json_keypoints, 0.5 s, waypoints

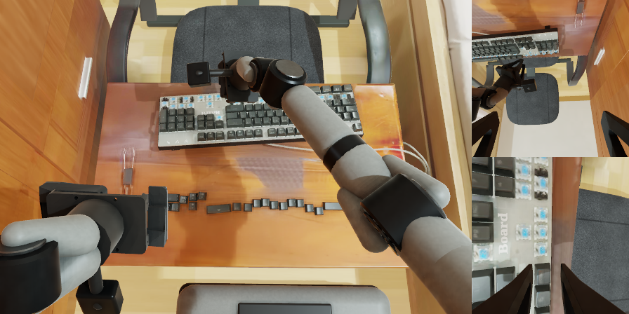R 588 136 68, 19 41 -89, 96 11 25, 24. L 277 247 350, 57 1 -82, 2 100 2, 89. Camera 148 95 852, 34 2 -94, 2 -100 -1
{"right": {"points": [565.9, 86.9, 175.6, 567.3, 133.7, 62.9, 609.5, 138.4, 73.9]}, "left": {"points": [209.0, 246.3, 448.2, 278.6, 301.9, 350.9, 276.3, 192.6, 348.3]}}

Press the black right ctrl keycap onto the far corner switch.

{"right": {"points": [550.8, 46.9, 230.4, 555.4, 92.4, 117.4, 597.2, 96.0, 128.9]}, "left": {"points": [209.0, 246.3, 448.1, 278.5, 301.9, 350.8, 276.2, 192.6, 348.2]}}
